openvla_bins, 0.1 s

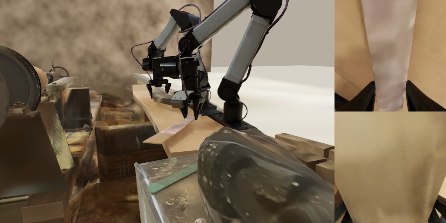R -44 -87 1177, 6 99 14, 98 -8 19, 78. L 85 15 768, 5 98 21, -87 -6 48, 37. Camera 263, -1 -97 -25

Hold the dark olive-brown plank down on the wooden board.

127 126 129 128 128 128 108 128 127 128 128 128 128 0
